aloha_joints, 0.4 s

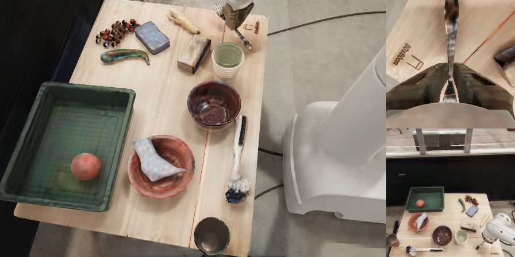R joints -44 47 64 101 -47 64 -89, 387 -265 52, 0 0 -100, 79 61 0, 8. Camera 423 479 760, 6 -46 -89, -99 -12 0
[-0.775, 0.816, 1.120, 1.764, -0.826, 1.120, -1.556, 0.05]

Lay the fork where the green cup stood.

[-0.753, 0.877, 1.093, 1.769, -0.886, 1.089, -1.523, 0.26]
